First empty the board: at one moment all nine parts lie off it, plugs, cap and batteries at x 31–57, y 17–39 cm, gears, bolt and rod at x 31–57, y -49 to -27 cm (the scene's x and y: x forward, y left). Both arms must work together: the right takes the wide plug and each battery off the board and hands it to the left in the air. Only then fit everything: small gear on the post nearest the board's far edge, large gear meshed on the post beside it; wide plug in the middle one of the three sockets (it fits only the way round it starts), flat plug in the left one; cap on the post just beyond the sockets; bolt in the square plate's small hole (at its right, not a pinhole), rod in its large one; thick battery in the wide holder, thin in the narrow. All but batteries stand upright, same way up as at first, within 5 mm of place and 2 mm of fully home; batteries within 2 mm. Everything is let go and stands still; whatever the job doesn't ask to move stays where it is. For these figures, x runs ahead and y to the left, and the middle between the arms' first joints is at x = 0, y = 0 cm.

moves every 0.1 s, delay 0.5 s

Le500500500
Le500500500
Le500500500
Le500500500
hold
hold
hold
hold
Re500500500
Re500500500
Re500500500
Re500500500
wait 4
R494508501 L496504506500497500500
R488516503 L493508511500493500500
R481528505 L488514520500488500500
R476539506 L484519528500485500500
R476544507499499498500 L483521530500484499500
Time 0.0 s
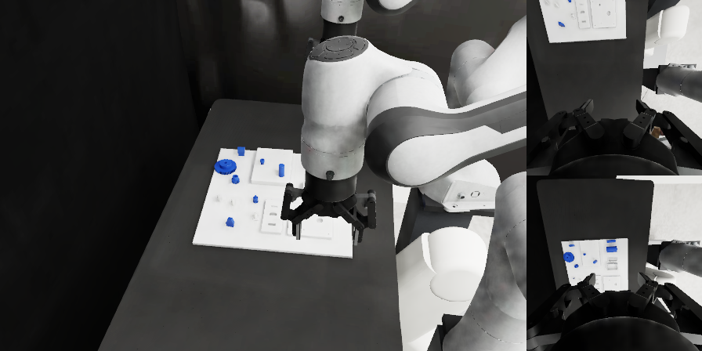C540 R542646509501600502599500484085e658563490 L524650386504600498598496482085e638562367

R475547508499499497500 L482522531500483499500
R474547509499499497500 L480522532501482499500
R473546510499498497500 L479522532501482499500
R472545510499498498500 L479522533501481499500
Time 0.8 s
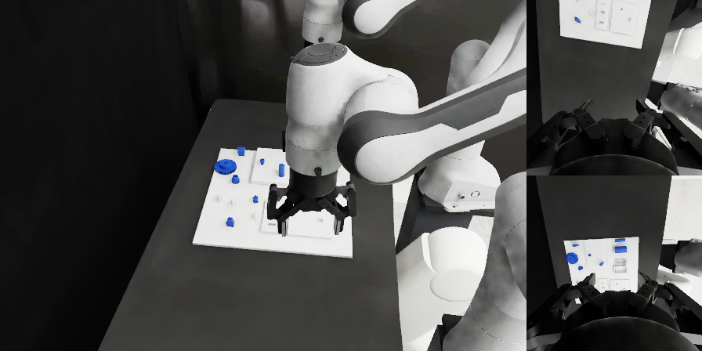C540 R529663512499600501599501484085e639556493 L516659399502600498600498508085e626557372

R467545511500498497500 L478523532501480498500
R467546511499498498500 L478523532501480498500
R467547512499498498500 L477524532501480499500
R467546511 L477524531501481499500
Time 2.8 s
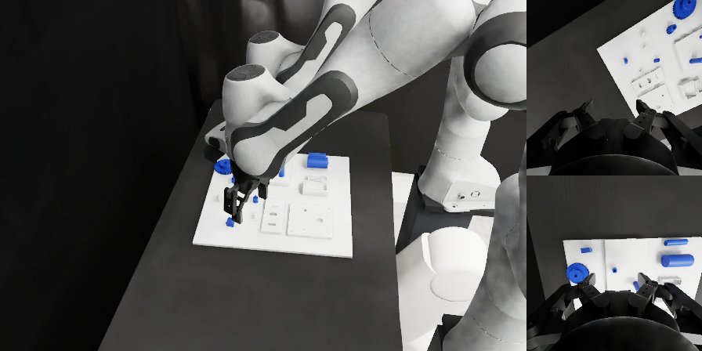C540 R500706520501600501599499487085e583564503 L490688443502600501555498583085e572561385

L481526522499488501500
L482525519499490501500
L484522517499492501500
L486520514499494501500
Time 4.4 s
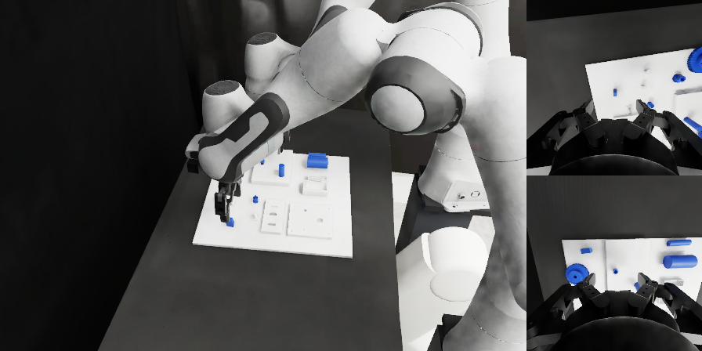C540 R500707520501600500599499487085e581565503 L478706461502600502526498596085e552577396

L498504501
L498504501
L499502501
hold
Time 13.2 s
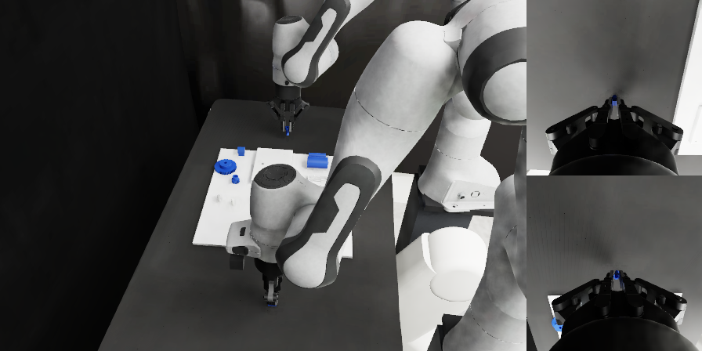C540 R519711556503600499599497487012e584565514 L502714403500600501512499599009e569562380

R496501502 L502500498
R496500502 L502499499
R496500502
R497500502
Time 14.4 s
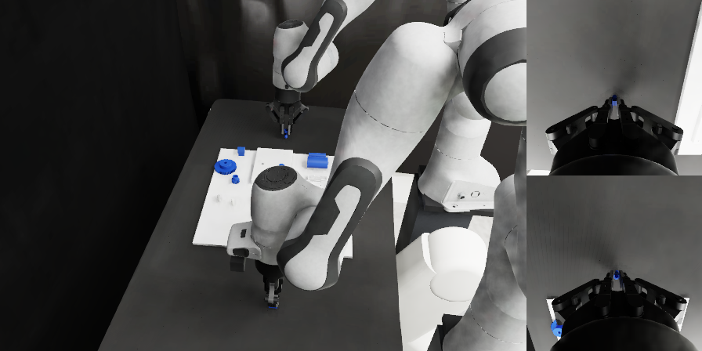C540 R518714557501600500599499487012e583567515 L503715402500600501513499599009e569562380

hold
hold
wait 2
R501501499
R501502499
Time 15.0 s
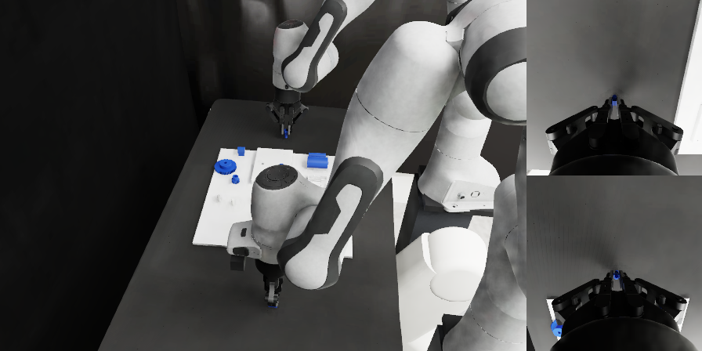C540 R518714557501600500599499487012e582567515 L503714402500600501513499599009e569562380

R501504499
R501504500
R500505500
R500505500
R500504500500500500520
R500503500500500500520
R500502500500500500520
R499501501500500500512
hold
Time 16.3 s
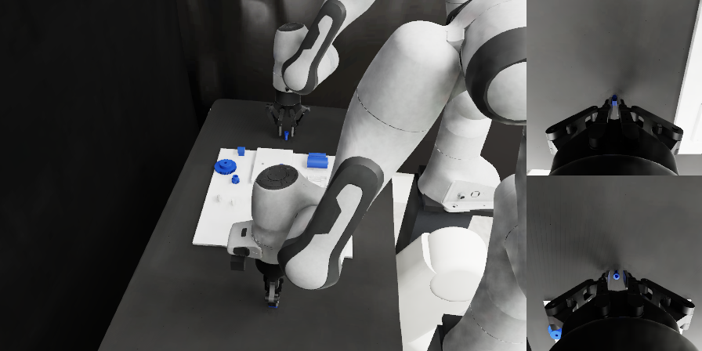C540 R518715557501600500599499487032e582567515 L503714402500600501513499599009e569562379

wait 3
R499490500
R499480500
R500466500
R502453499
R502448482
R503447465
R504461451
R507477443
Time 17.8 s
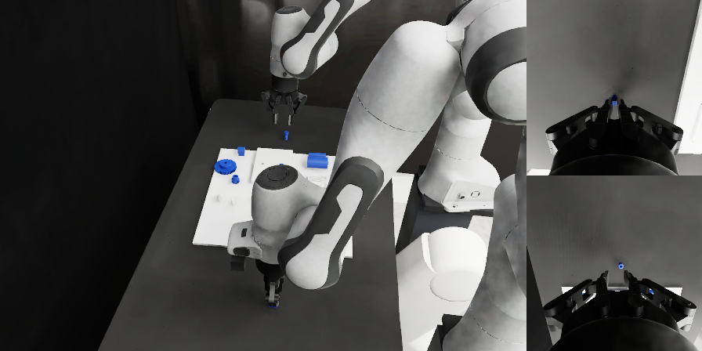C540 R514701552498600499599502488032e590562511 L503714402500600501512499599009e569562380

R507496456502501498500
R507495463
R507496463503501499500
R507497466503501499500
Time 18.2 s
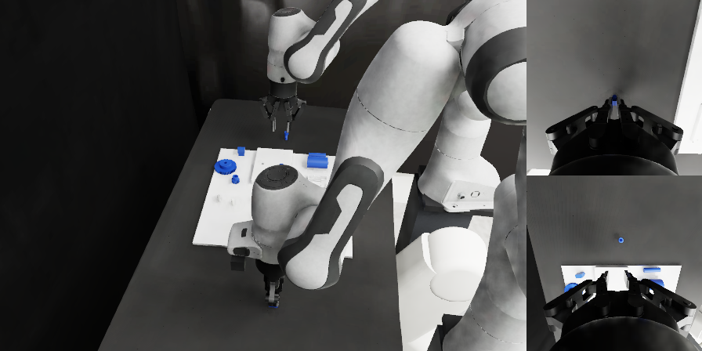C540 R513699537499600498599500488032e594560506 L503714402500600501512499599009e569562380

R507497467503501500500
R507498470503501500500
R507497476503501500500
R508498482503501500500
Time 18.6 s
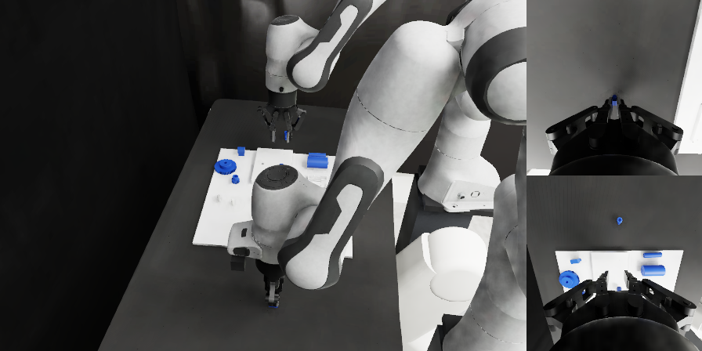C540 R512700525501600497599499488032e594559503 L503714402500600501512499599009e569562380

R508499486503501500500
R508499489503501500500
R508500489503501500500
R507500490503501500500
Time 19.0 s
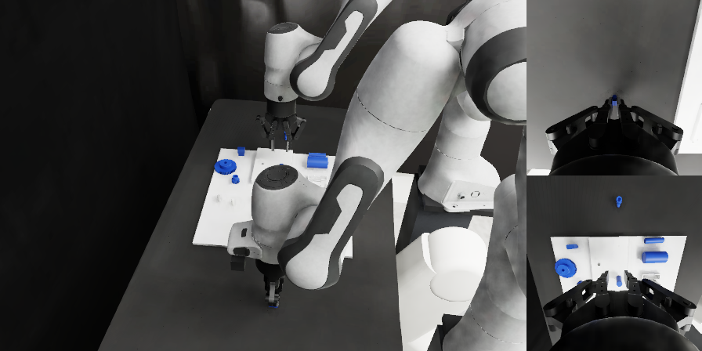C540 R511700514501600497599499488032e594559501 L503714402500600501513499599009e569562380

R507501490503501500500
R506501490503500500500
R506501492
R506501495
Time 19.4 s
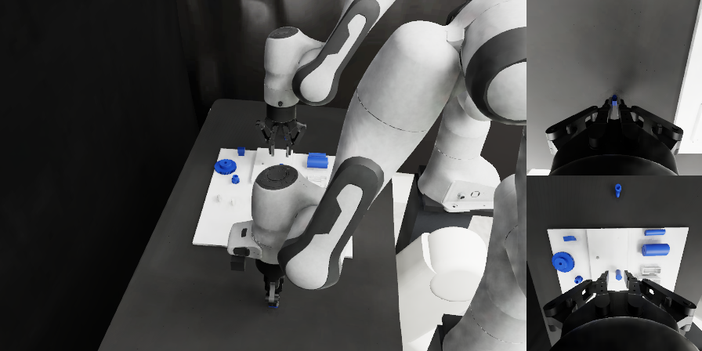C540 R511701511501600498599499488032e594559500 L503714402500600501513499599009e569562380

R506501497503501499500
R506500499503501499500
R506500499
R506500499
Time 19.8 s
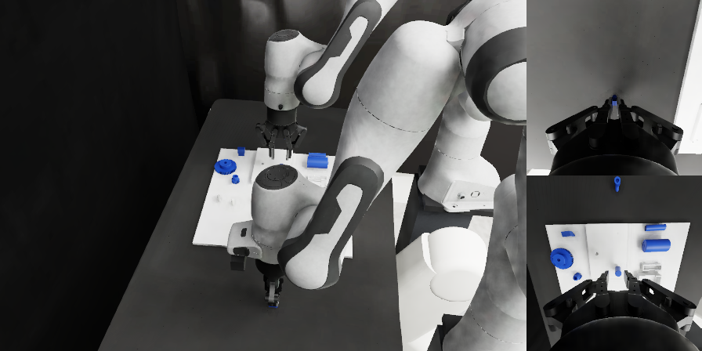C540 R511701508501600498599499488032e594559500 L503714402500600501513499599009e569562380

R505500500
R503498501
R502497502
R501497502
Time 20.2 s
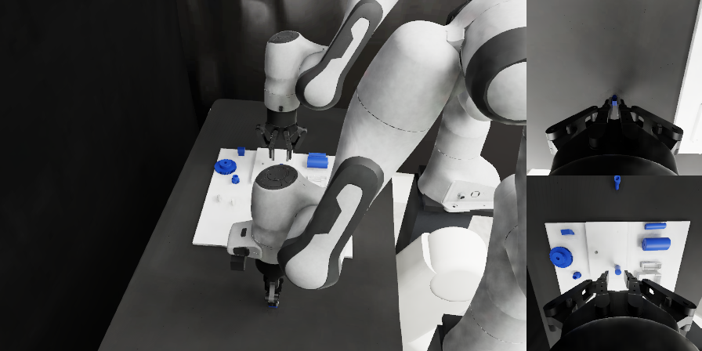C540 R512702508501600499599499488032e594559499 L503714402500600501513499599009e569562380

R500497501
R500498500
hold
hold
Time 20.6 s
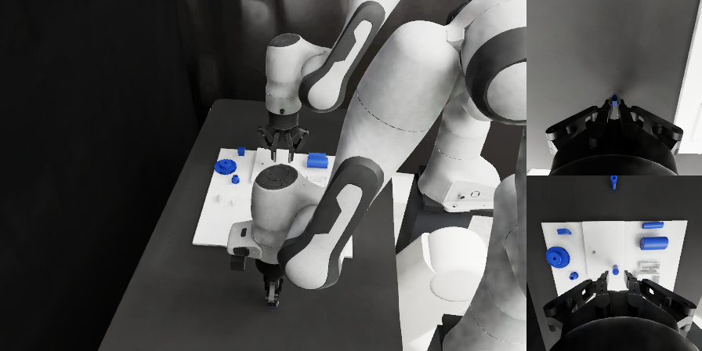C540 R513702508502600500599498487032e594559499 L503714402500600501513499599009e569562380

hold
hold
hold
R500507500
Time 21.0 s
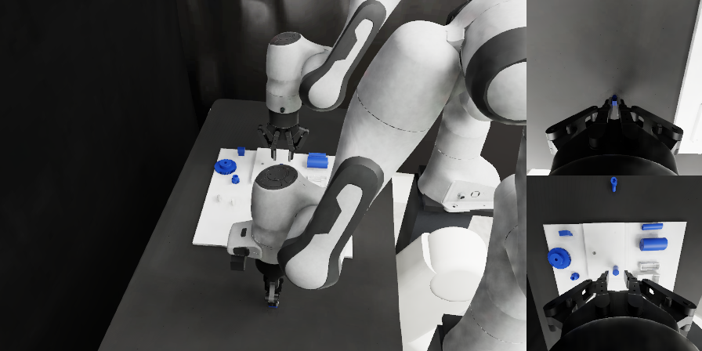C540 R513701508501600500599499487032e594559499 L503714402500600501513499599009e569562380

R499514500
R499519500
R498522500
R497522500
R496518500
R496516500
R495514500
R495514500
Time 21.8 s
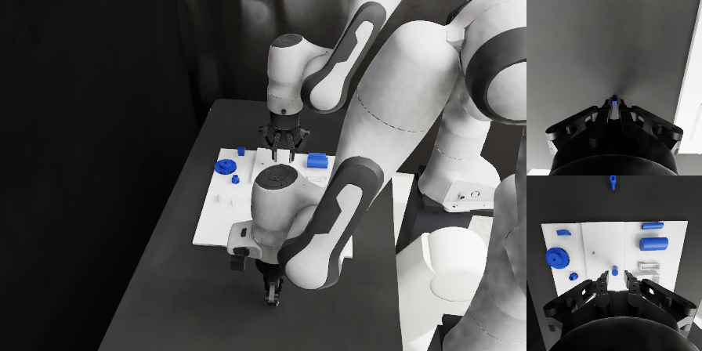C540 R514704508501600500599499487032e593559499 L503714402500600501513499599009e569562380

R494515500
R494515500
R494512500
R494509501
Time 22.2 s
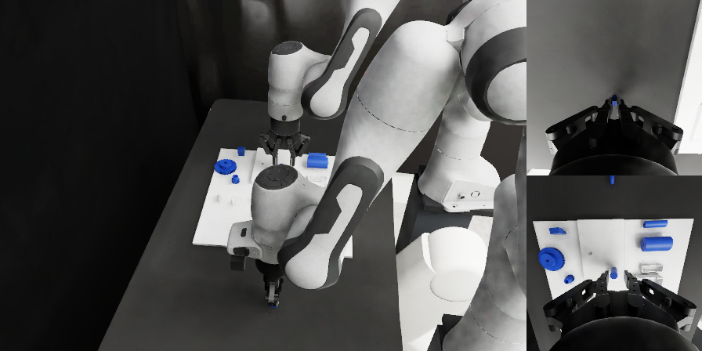C540 R514708508501600500599499487032e590561500 L503714402500600501513499599009e569562380

R494507501
R493506501
R493506501
R494505501
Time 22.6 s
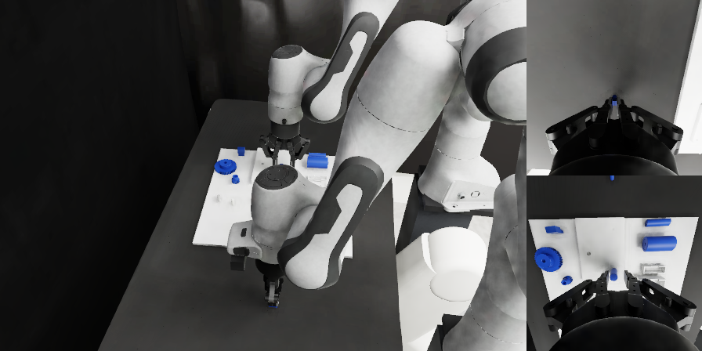C540 R514710507501600500599499488032e588561500 L503714402500600501513499599009e569562380

R495504500
R496503500
R498501500
hold
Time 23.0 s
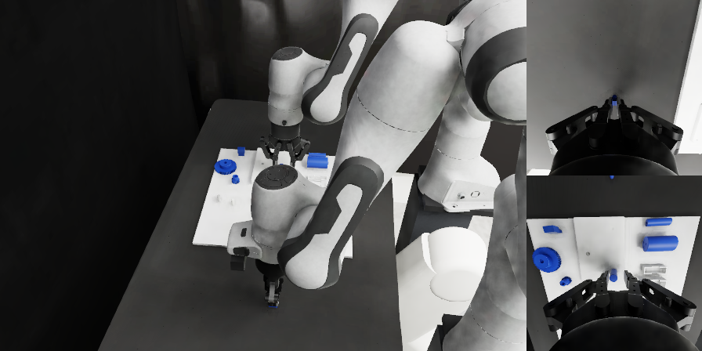C540 R514711507501600500599499487032e587562500 L503714402500600501513499599009e569562380

hold
hold
hold
hold
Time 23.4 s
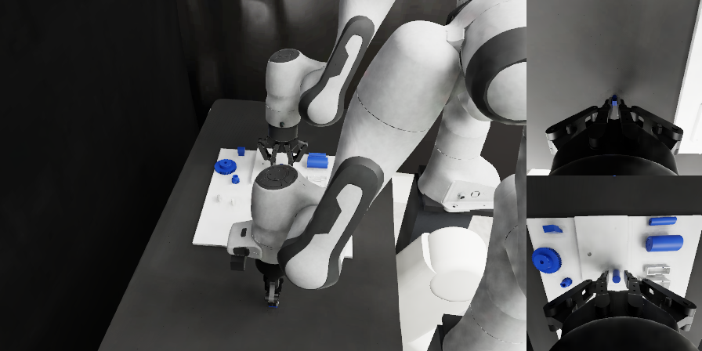C540 R512712508502600500599499487032e586563500 L503714402500600501513499599009e569562380

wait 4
R501499500500500500468 L500502500
R501499500500500500468 L500503500
R501499500500500500471 L500504500
R501499500500500500480 L499504500
R501499500500500501485 L498504500
R501499500500500501485 L498504500
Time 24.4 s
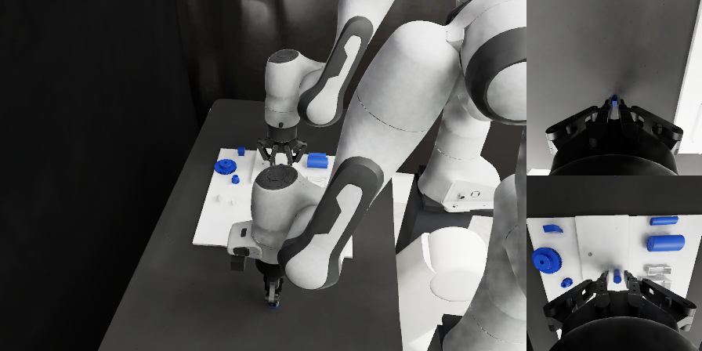C540 R512712508502600500599499487029e585563500 L503714402501600501513499599009e569562380

R501496500500500501485 L498503500
R501493500 L498502500
R501490500 L497501500500500501521
R500489500 L497501500500500501521
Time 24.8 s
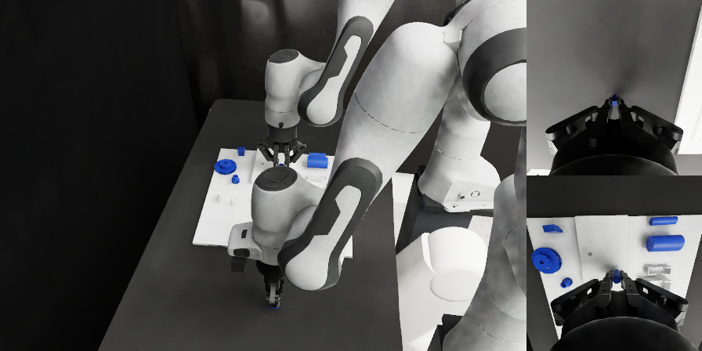C540 R512712508502600500599498487015e585563500 L503715402501600501513499599009e569562380

R500488500 L497501500500500501520
R500487500 L498501499500500501511
R500479500 L499491499
R500472500 L499481499
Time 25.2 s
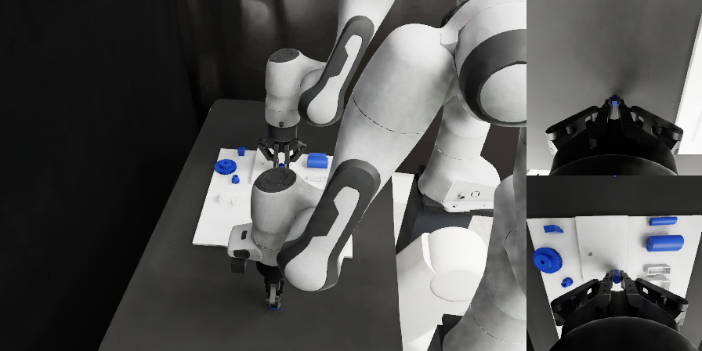C540 R512711508501600500599499487015e586562500 L504716402502600501513499599009e568562380

R506461511 L500466499
R513454521 L502452499
R520464534 L503449510
R525477542 L504452522
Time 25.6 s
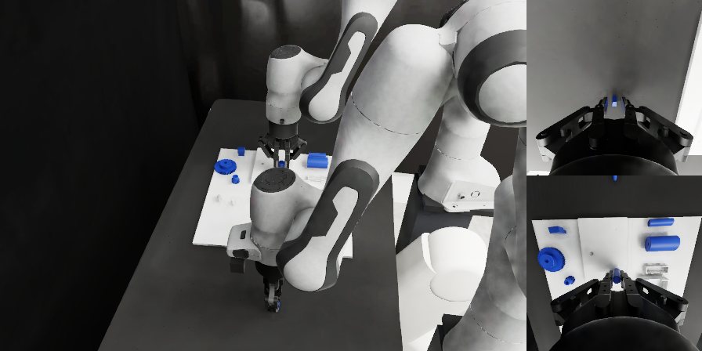C540 R512708508500600501599500487015e590561500 L503716402501600501513499599029e568562380

R529491546 L505458531
R525500533499499497490 L507472525
R524503531499498497490 L506483530
R522502531499498498490 L504491534499498498500
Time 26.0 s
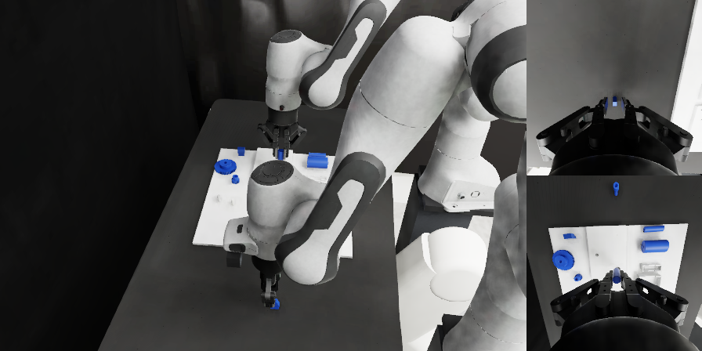C540 R512697512499600501599501486015e597558500 L501708403500600501512499599029e573560380

R523501536499497498490 L502495542499497498500
R520500531 L501497535499498498500
R521499533 L499500537499498498500
R522499535 L497502537498498497500
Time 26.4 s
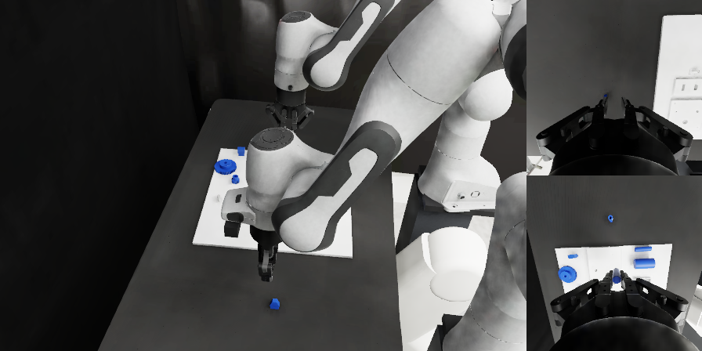C540 R518695524499600501599501485015e603556501 L500699412499600501515499599029e580558380

R523499539 L496502541498498497500
R520500532 L496502533498499498500
R521500533 L496501535498499498500
R521500534 L496501537497499498500
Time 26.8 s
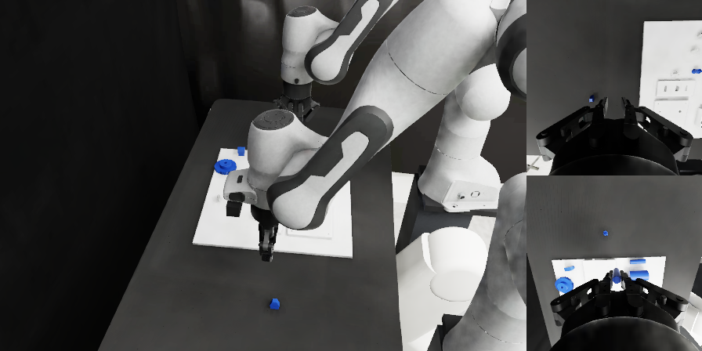C540 R523695534500600501599500485015e605556503 L500698424499600502514498599029e579558383

R523500538 L495500542497498498500
R519500531 L496500534497498499500
R517505530 L495501536498499499500
R515510529 L494501537498499499500
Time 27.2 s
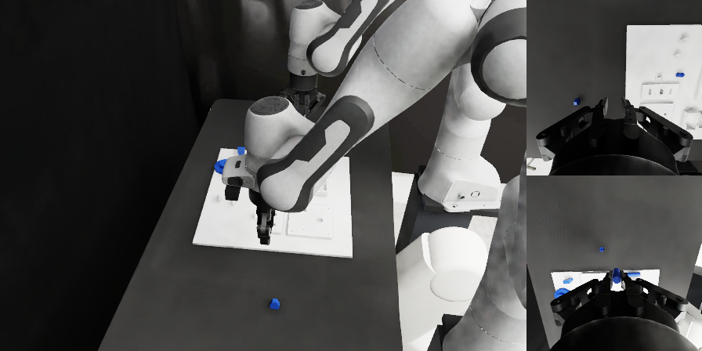C540 R528695545500600501599500485015e606556505 L499698435499600503514497599029e575560386

R515515531 L493501541497499498500
R511516527 L495501533497498498500
R507523522 L495501536497498499500
R503528518 L494501538498498499500
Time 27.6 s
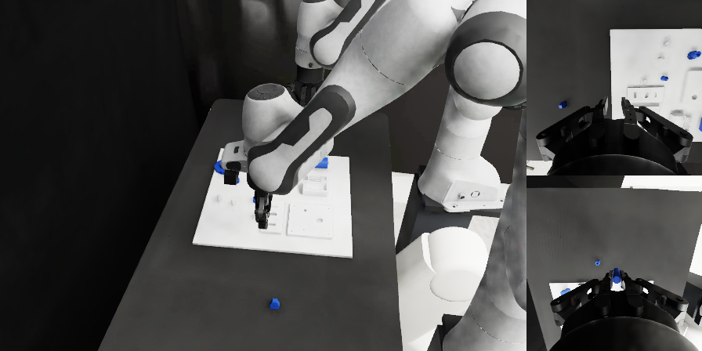C540 R534695554500600501599500485015e607556506 L498698447499600503514497599029e571563390

R501533515 L493501542
R499529512 L494501534497499499500
R498529510 L493506533497499499500
R497527509 L493509531497499499500
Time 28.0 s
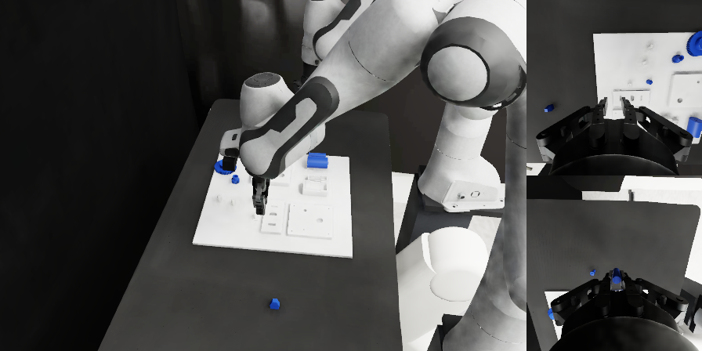C540 R539697561501600502599499486015e605557508 L497699459500600503514497599029e567566394

R496525507 L493511530497498499500
R496523506 L493511527497498499500
R495520505 L493509520497498500500
R495515505 L493509513497498500500
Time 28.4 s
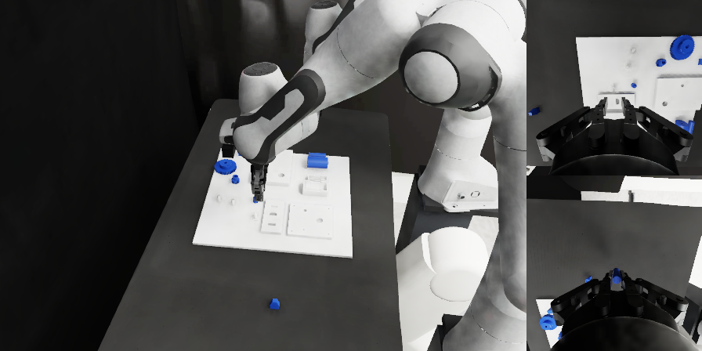C540 R540704563501600502599499487015e600559511 L496699471500600503514497599029e563570399

R495511505 L494508508497498500500
R495508505 L495507504497499500500
R496507504 L495506503497499500500
R496507504 L496506503497499500500
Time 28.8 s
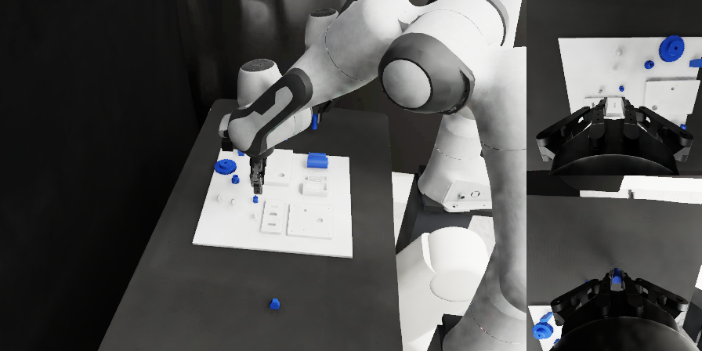C540 R540709564502600502599499487015e596560513 L495703480501600503514497599029e559574403

R497506503 L496505503497498500500
R498505502 L497505503497498501500
R498503501 L497504502498498501500
L497501500
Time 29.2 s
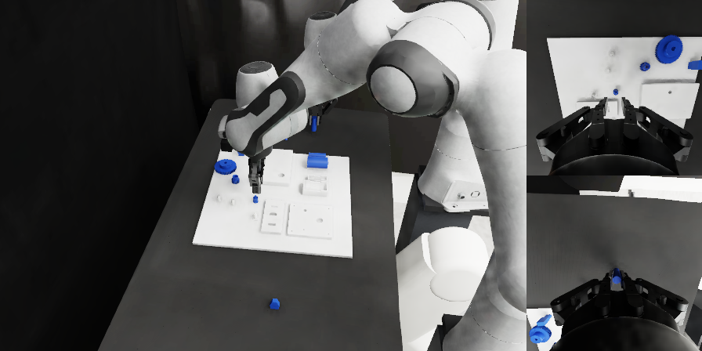C540 R540710564501600502599499487015e594561514 L494706483501600503514497599029e557578406

L497499499
L496497499
L496496499
L497497499
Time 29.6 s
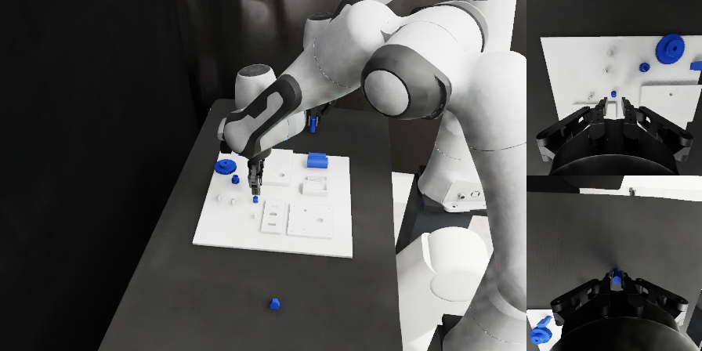C540 R539712565501600501599499488015e592562515 L494709484502600502514498599029e556579407

L498497499
L499498498
L500499498
L501499498
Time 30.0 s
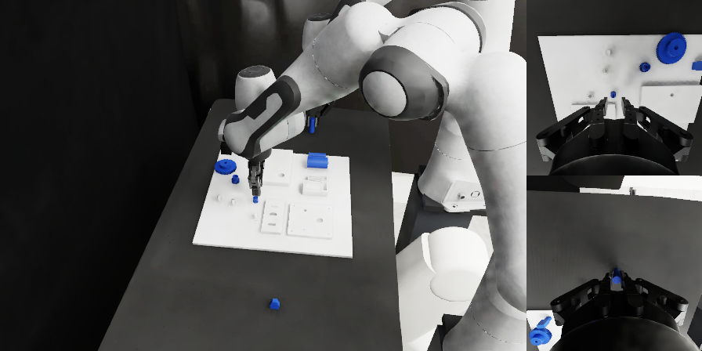C540 R539712565501600501599499488015e592562515 L494709484501600502513498599029e555580408

hold
hold
hold
hold
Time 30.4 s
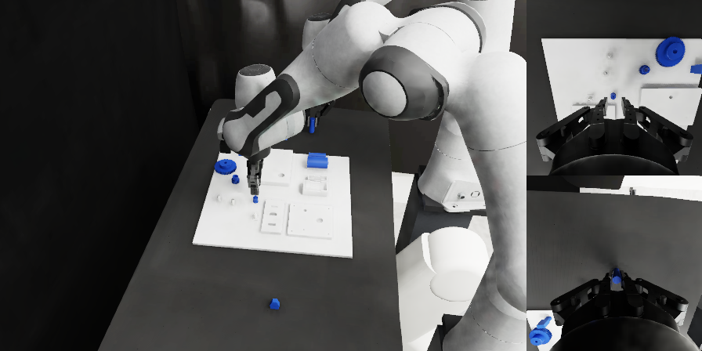C540 R539712565501600501599499488015e592562515 L493709484500600501512499599029e555580408

hold
hold
R502500499
R502500499
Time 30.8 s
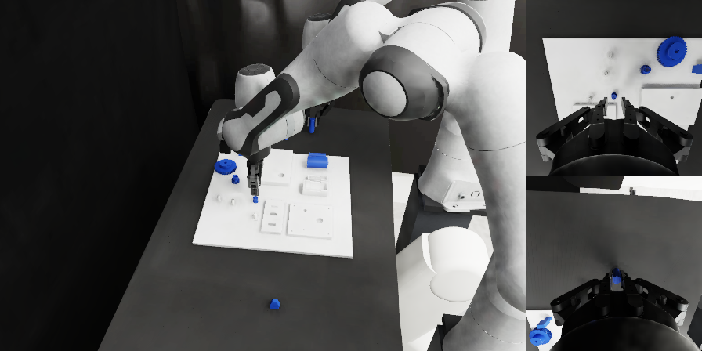C540 R539712565501600501599499488015e592562515 L493709484500600501512499599029e555580408

R502500499
R502502499 L500505500
R502503499 L500510500
R502504499 L500516499
R501504500 L499521500
R500505500 L498524500
R500506501 L496525501
R499506501500500500521 L495520503
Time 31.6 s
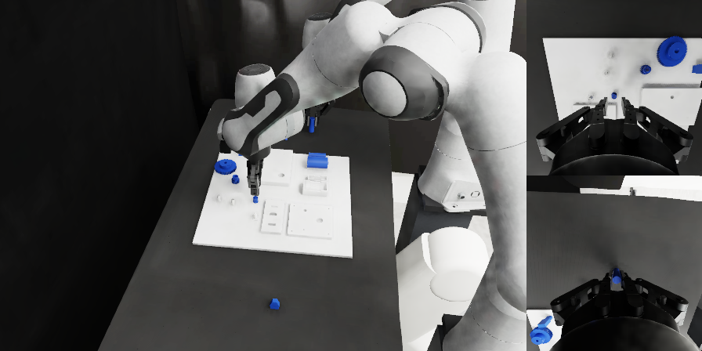C540 R539712565501600501599499488015e592562515 L493709484501600501512499599029e555580408

R499505501500500500521 L495514505
R499505502500500500521 L495508506
R499505502500500500513 L495505506
R499505502500500500505 L495504505
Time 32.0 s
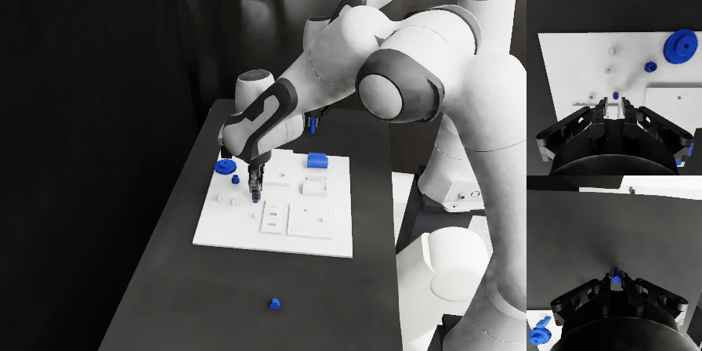C540 R539712565501600500599499487015e592562515 L494713483502600499513501599029e554582409

R499505502 L496504504
R498505501 L498504502
R498503501 L499503501
R497502501
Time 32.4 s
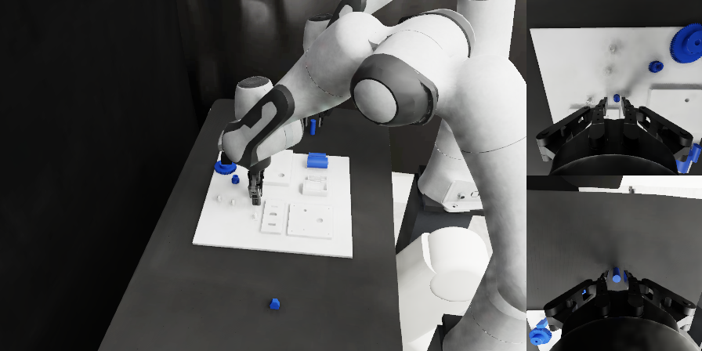C540 R539712565501600500599499487036e592562515 L494716483502600500512500599029e553583409

R497500501
R497499502
R498499502
R499490501
